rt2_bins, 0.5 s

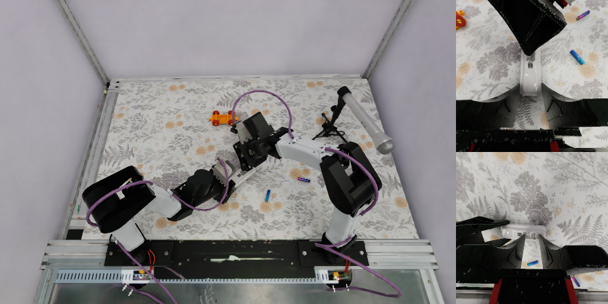R 295 -41 47, 26 46 -85, 63 -75 -21, 32. L 235 17 19, 59 -68 -44, -75 -66 1, 46. Camera -179 -5 954, 50 3 -86, 0 -100 -3

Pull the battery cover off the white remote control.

0 127 127 123 126 131 128 160 128 128 128 128 128 128 252
